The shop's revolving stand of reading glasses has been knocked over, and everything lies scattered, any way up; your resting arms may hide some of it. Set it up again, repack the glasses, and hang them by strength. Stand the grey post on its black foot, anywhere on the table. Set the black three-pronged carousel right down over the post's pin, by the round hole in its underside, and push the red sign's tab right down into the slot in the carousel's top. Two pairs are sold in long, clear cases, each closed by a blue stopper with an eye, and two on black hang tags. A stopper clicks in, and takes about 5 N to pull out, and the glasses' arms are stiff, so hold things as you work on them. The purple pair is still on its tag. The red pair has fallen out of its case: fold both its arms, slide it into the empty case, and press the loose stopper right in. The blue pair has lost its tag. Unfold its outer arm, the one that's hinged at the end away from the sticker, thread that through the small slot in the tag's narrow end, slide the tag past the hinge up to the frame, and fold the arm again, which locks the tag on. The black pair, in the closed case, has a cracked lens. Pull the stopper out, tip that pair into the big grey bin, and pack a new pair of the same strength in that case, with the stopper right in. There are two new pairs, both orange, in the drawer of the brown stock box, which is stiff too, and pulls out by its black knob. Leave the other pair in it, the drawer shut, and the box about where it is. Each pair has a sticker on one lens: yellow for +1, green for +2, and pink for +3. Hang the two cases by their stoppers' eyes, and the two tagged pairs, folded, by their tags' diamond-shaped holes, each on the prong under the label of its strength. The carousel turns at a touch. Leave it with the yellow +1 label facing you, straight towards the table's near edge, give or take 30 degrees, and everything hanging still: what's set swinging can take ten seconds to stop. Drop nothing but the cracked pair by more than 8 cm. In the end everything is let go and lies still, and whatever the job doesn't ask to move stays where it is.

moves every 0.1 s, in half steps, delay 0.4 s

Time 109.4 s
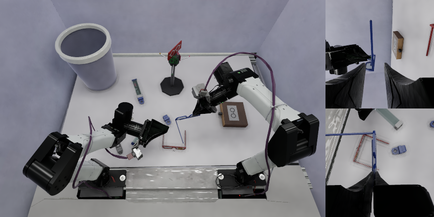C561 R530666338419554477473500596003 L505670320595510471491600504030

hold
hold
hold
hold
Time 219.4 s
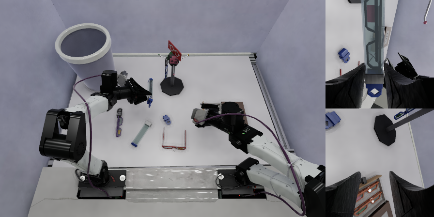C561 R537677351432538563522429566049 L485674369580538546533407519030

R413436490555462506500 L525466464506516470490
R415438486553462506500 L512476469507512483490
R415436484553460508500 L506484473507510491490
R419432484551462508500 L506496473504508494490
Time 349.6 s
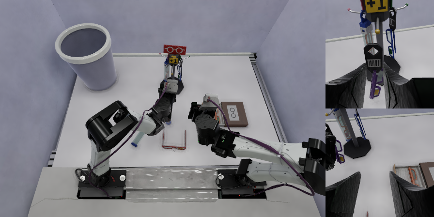C561 R538665351502514599600502498049 L507668383513491599599506488025

hold
hold
hold
hold
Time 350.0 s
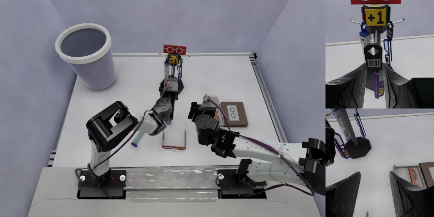C561 R538665351502514599600502498049 L508664383511486598599500489025

hold
hold
hold
hold
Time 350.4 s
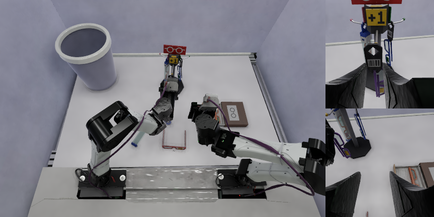C561 R538665351502514599600502498049 L508664383511486598599500489025

hold
hold
hold
hold
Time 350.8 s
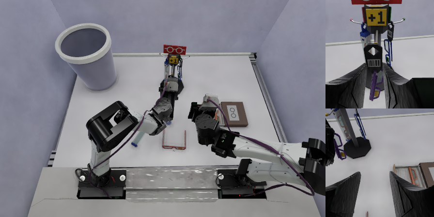C561 R538665351502514599600502498049 L508664383511486598599500489025

hold
hold
hold
hold
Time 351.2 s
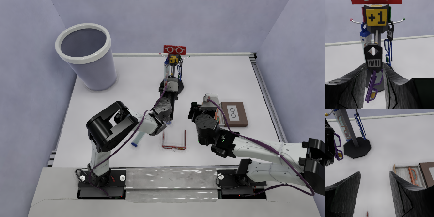C561 R538665351502514599600502498049 L508664383511486598599500489025

hold
hold
hold
hold
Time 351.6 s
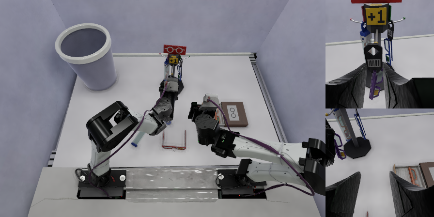C561 R538665351502514599600502498049 L508664383511487599599501489025

hold
hold
hold
hold
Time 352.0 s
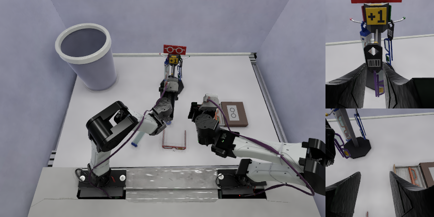C561 R538665351502514599600502498049 L508664383511487599599501489025

hold
hold
hold
hold
